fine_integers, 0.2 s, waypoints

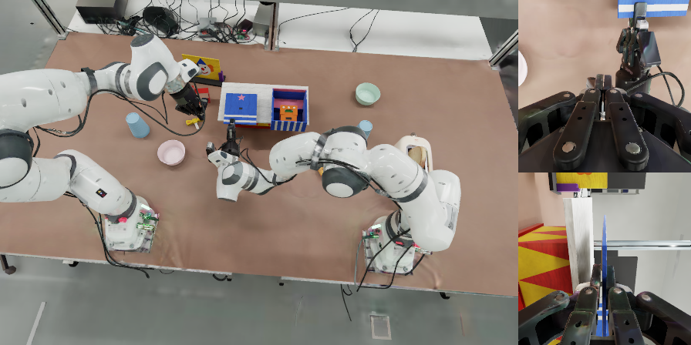R 390 145 144, 100 5 0, 0 0 100, 4. L 319 246 272, -3 -31 -95, 4 -95 31, 0. Camera -292 -4 1190, 40 2 -92, 8 -100 2
39037,14466,14403,11870,12484,12461,402,31943,24609,27181,28229,445,-573,23

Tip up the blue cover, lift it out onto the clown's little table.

38949,14605,14057,11866,12447,12422,4,32789,24323,28496,27938,561,-53,43
